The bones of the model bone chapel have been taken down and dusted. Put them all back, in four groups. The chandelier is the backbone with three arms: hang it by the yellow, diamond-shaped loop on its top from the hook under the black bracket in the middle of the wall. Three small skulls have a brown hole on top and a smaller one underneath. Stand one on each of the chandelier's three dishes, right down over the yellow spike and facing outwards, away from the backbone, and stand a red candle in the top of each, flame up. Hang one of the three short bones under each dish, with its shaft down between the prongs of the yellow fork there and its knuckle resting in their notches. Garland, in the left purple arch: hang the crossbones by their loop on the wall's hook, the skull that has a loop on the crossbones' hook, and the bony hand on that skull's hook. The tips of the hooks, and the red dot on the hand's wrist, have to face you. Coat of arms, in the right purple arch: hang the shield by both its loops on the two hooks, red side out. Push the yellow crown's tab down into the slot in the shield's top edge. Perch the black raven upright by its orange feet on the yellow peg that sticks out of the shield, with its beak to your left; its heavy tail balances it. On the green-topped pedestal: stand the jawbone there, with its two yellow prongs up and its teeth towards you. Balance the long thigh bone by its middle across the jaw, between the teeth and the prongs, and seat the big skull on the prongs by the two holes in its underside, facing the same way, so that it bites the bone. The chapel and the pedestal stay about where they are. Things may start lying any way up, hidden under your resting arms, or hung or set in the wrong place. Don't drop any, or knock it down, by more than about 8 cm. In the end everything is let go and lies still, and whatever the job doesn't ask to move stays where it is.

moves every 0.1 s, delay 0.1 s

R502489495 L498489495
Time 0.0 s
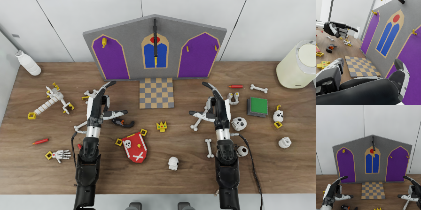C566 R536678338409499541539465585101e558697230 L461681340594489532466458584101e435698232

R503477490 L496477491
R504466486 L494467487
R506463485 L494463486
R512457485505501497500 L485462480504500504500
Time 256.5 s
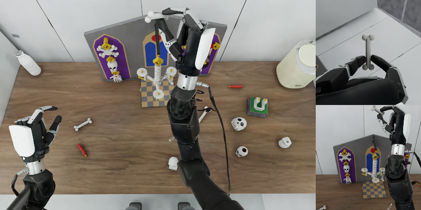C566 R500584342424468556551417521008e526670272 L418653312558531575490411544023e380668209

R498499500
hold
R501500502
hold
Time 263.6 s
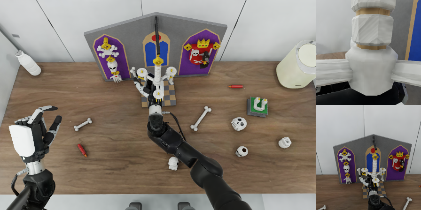C566 R476680363412490546546501589007e537675271 L418653312558531575490411544023e380668209

R500501499
hold
hold
R503501499499500501497
R506502498
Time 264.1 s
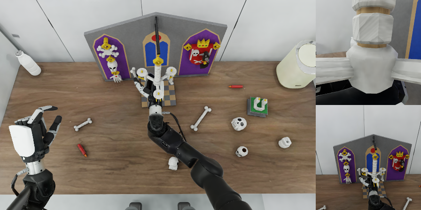C566 R476681362412489545545502589007e538675270 L418653312558531575490411544023e380668209

R506501499
R504501500
hold
hold
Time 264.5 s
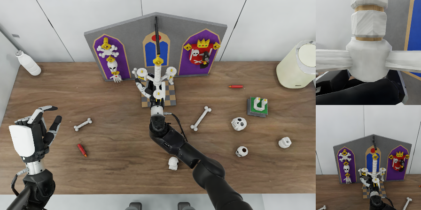C566 R477681362412490545546502589007e539676270 L418653312558531575490411544023e380668209

hold
R504499497
R508499495501501500498
R511500495
R511502495
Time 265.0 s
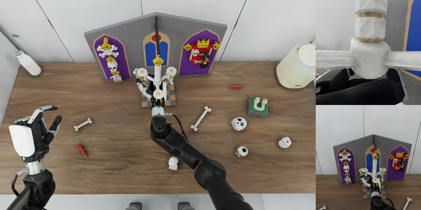C566 R480681361412489546546502589007e541677269 L418653312558531575490411544023e380668209

R509501495
R509501495
R509501495
R509501496
